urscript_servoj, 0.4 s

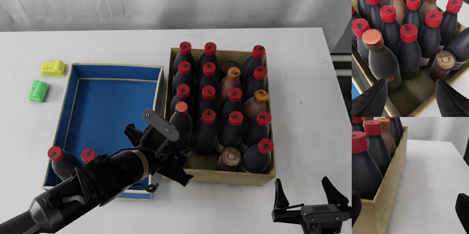R joints 4 2 1 -5 19 4, 180 -294 166, 97 2 -26, 2 -100 2, 100. L joints -52 79 -59 10 27 -17, 253 -12 242, 53 -53 -66, -70 -72 1, 53. Camera -3 0 865, 46 -2 -89, -2 -100 1
servoj([0.0672, 0.0300, 0.0114, -0.0926, 0.3371, 0.0768]) # right
rq_move(0) # right
servoj([-0.9001, 1.3758, -1.0333, 0.1796, 0.4679, -0.2948]) # left
rq_move(119) # left

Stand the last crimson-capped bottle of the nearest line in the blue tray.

servoj([-0.9780, 1.5791, -1.2264, 0.1166, 0.4868, -0.1978]) # left
rq_move(117) # left
